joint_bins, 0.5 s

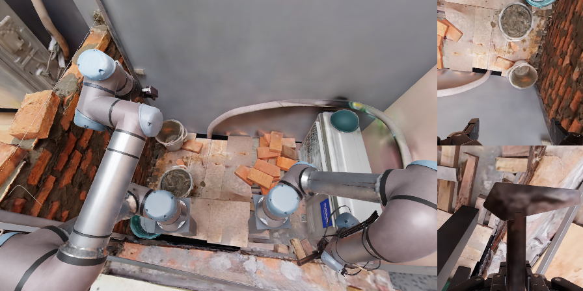R joints -46 -57 142 -158 -114 124, -194 -460 475, -9 48 -87, -97 -24 -3, 23. L joints 72 -126 112 -102 -82 -16, 375 297 1016, 46 0 -89, 0 100 0, 88. Camera -186 2 1619, 48 0 -88, -3 -100 -2

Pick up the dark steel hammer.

177 78 123 208 112 162 0 128 128 128 128 128 128 255
